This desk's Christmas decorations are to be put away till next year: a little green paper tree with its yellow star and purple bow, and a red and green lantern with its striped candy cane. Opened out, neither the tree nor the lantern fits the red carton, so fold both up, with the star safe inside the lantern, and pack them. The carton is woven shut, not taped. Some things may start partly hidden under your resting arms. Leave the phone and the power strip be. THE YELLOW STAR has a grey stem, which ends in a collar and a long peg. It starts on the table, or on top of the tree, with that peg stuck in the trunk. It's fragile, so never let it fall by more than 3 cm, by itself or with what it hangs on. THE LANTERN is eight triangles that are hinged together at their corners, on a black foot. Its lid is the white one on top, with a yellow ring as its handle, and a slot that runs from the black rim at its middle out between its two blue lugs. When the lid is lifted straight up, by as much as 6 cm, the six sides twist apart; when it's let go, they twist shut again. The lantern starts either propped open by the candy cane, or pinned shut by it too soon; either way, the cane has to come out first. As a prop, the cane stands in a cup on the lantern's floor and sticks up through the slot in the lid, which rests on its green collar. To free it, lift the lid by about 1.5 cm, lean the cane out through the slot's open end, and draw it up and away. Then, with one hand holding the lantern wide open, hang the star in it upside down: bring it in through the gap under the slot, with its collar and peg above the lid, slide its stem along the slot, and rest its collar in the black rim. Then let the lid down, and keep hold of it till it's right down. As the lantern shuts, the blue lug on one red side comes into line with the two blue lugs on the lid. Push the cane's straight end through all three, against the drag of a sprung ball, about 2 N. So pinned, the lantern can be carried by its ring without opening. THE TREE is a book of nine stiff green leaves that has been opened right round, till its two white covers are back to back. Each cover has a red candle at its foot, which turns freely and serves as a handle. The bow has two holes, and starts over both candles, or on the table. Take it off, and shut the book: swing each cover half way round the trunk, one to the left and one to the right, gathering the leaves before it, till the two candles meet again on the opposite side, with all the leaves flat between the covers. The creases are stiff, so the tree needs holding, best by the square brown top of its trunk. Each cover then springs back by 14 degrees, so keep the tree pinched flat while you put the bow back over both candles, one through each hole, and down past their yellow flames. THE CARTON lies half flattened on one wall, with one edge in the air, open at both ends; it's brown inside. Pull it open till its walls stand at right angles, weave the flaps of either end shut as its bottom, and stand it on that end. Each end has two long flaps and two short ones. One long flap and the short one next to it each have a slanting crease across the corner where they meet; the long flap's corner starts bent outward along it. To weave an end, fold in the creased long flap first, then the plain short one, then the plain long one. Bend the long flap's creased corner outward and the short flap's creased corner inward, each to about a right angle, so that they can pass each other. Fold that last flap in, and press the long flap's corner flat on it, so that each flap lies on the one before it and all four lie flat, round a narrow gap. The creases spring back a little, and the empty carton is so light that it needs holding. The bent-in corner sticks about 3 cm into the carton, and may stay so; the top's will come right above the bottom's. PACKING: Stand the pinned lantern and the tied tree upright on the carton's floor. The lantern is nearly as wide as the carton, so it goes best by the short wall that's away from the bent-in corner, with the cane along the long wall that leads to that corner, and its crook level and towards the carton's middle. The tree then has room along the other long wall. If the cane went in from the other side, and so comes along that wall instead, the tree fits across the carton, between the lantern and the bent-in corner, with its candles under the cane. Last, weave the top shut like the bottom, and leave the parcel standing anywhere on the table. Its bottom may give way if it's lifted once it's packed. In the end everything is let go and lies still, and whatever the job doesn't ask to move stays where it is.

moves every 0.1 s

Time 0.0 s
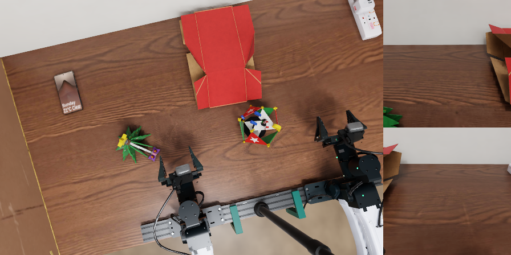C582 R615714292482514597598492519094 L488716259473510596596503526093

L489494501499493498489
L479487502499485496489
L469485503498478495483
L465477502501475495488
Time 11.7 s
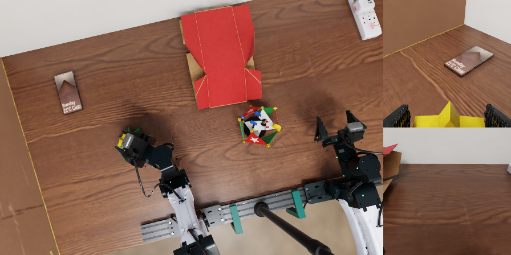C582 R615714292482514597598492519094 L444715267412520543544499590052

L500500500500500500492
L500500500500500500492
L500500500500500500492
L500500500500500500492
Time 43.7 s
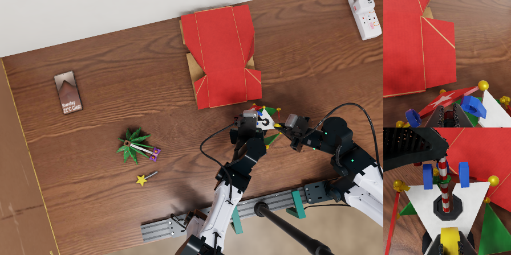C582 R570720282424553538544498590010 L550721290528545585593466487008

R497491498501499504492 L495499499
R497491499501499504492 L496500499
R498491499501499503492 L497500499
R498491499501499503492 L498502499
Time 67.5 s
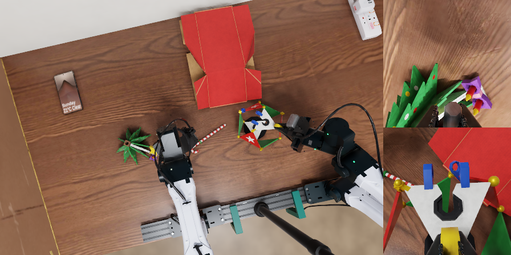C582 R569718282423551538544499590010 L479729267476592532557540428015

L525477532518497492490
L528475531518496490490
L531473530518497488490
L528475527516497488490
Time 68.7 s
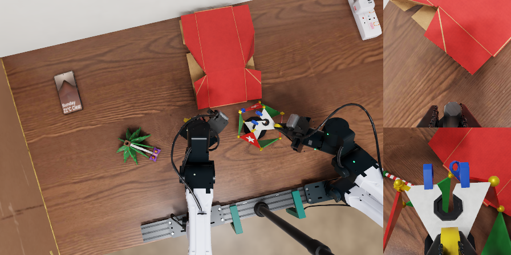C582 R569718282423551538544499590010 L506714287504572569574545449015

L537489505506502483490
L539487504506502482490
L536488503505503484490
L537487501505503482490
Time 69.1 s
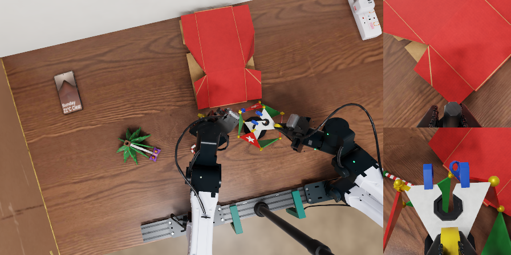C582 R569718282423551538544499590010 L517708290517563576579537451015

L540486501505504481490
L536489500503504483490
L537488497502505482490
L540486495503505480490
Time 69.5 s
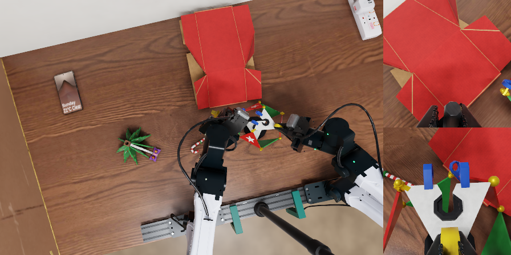C582 R569718282423551538544499590010 L526704291528556578582529450015

L536487495502505483490
L536487491501506482490
L539486490501507481490
L534488491500507484490
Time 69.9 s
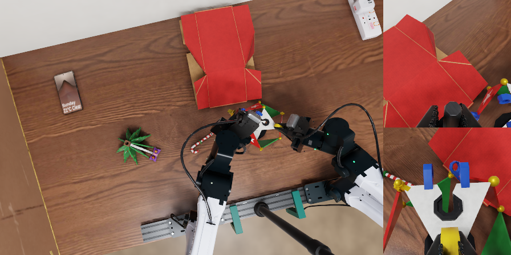C582 R569718282423551538544499590010 L537698290541544580583518447015

L534487489499507482490
L536485488500507481490
L531496493499505484490
L520510499496502489490
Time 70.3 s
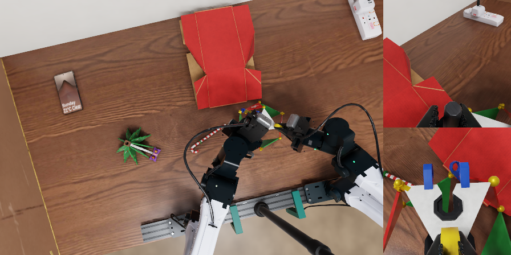C582 R569718282423551538544499590010 L547692288554532578581506442015

L511521505494500494490
L509522505493500496490
L509521504494500498490
L509517503496500498490
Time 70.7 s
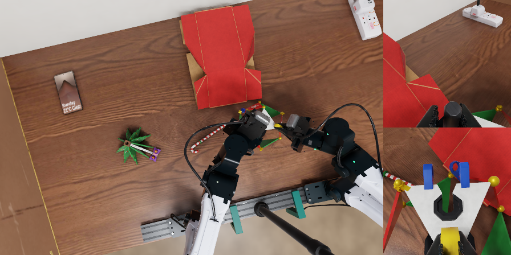C582 R569718282423551538544499590010 L548695289554532578582501443015

L508517504497500499490
L507519504497500499490
L506520504497500500490
L506519504497500500490
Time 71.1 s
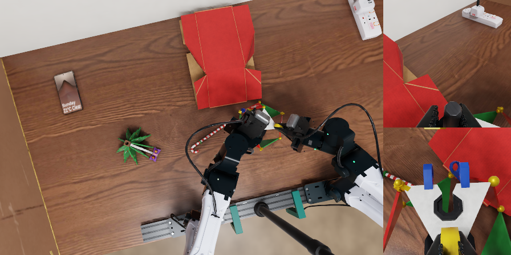C582 R569718282423551538544499590010 L549698291554532578582501443015

L506516503497500500490
L505513502497500500490
L505511501497500500490
L505510501
L505511501
L505510501
L505511501497500500490
L505510501
L505510501
L505510501
L505510501
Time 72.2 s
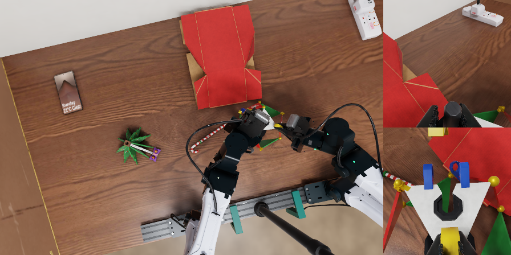C582 R569718282423551538544499590010 L549699291554532578582500443015

L505510501
L503508501
L501505501
L500503501
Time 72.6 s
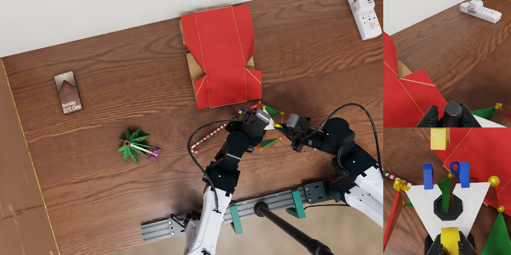C582 R569718282423551538544499590010 L550701291555534577582499442015

L501502500
L500502500
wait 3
L488499491
L477496482
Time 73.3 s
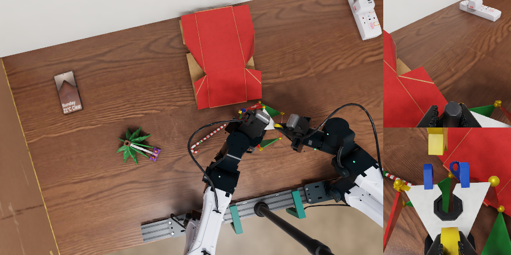C582 R569718282423551538544499590010 L549703289554535576582498442015

L471491476501500499490
L468486474504501498490
L470491472503503499490
L470500483497499505490
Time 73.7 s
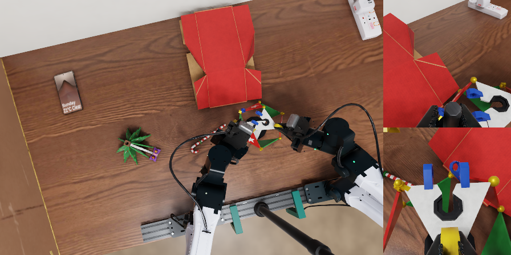C582 R569718282423551538544499590010 L538702282551536578584497446015

L470503496493495509490
L471508505491493513490
L469503511492492514490
L467506511491492516490
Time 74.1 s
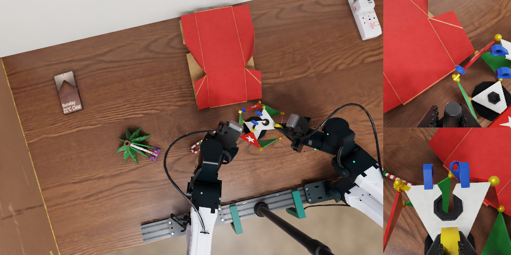C582 R569718282423551538544499590010 L529711279541556572588496453015

L465510509490491516490
L464510505490493517490
L463510501489493517490
L463509498489495517490
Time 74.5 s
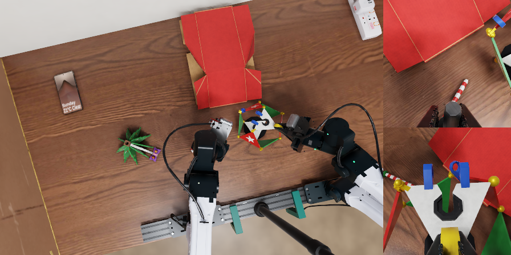C582 R569718282423551538544499590010 L519720277526575561591501460015

L464509497488495516490
L464510494487496516490
L465510492486497516490
L465510489486498515490
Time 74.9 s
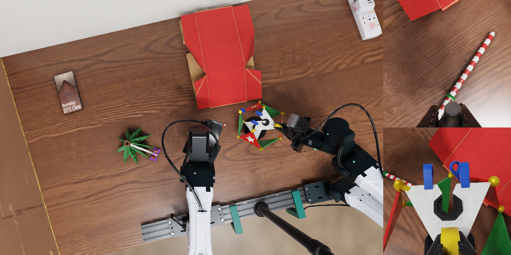C582 R569718282423551538544499590010 L510729271512589543593505463015

L465509488485499515490
L466509485484501514490
L467508484484502513490
L468507482483502513490
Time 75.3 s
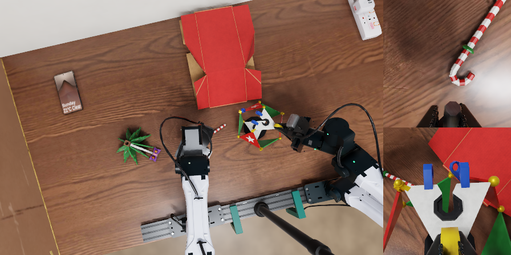C582 R569718282423551538544499590010 L501736262501598521592507462015

L468507481483503512490
L469506480482503511490
L470505479481504510490
L472503479481505509490
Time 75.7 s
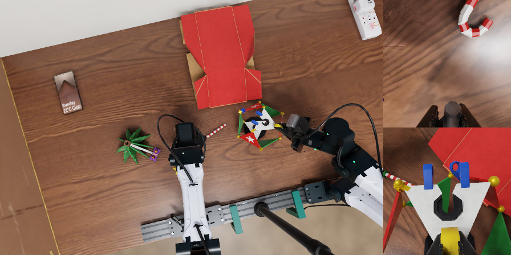C582 R569718282423551538544499590010 L494741253493600496591505458015

L474501479481507508490
L478505477480507507490
L481510475479508506490
L485518485486506504490
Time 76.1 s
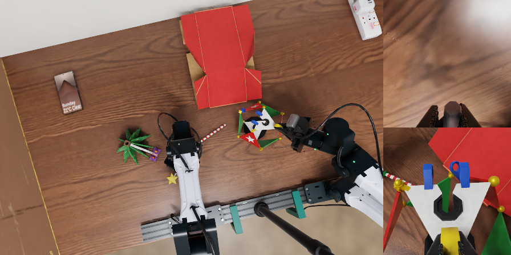C582 R569718282423551538544499590010 L489745244486596474587500452015

L489522491493504503490
L493523494497503502490
L495514494498502501490
L496512495
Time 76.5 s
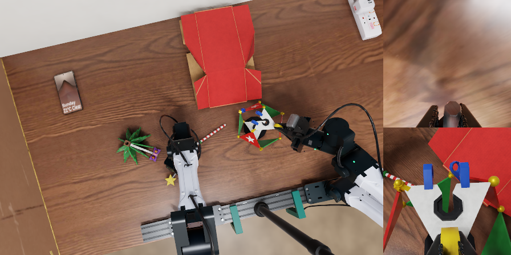C582 R569718282423551538544499590010 L488752243484595472586500449015

L496512496
L497512496
L497510495497501500490
L497509496
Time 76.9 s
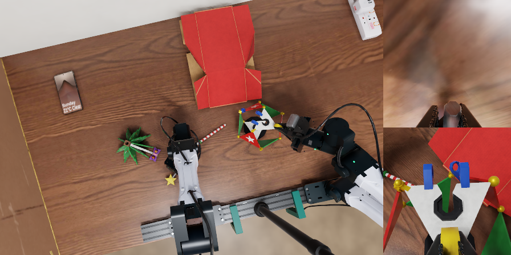C582 R569718282423551538544499590010 L488755243484595472586500449015

L497509497
L497509496
L497509496
L497506496
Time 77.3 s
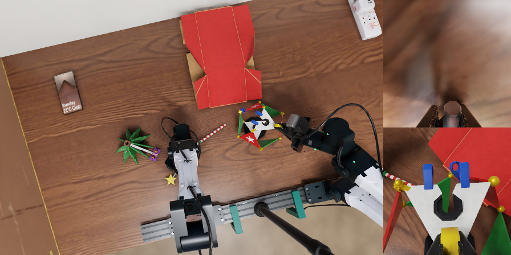C582 R569718282423551538544499590010 L488758243484595472586500449015

L497503496
L497501497
L497500497
L497500497
L497500497
L497501497
L497501497
L497500497
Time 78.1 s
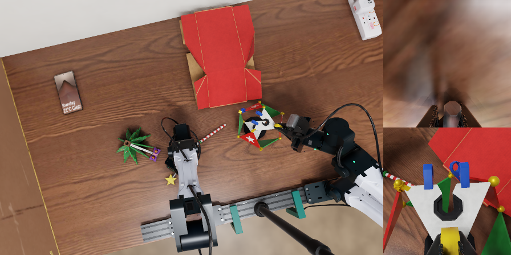C582 R569718282423551538544499590010 L488759243483594472586500448015

L497500497
L497500497
L498500497
L498500497
L498501498
L498501499
L498500498
L498500498
L498500498
L498500499
L499500499
L499500499
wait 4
L499500499500499500514
L499500500500500500511
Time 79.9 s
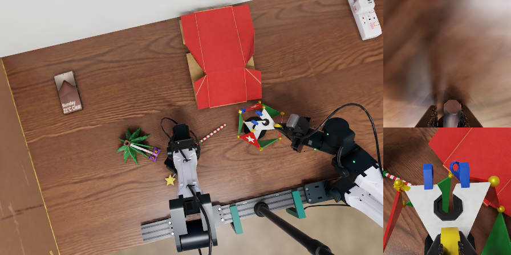C582 R569718282423551538544499590010 L487759243483594471586500449021

L499500500500500500509
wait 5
L502500503
L503500505
L505499508501501500500
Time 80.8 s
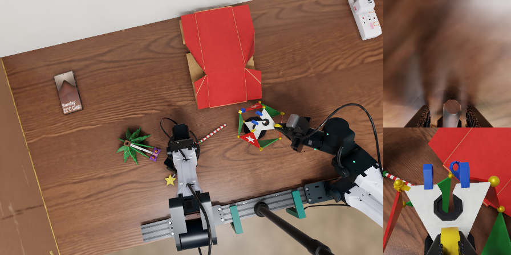C582 R569718282423551538544499590010 L487759242483594470586499448025

L506498511
L505499511
L505500510501499500500
L505500509
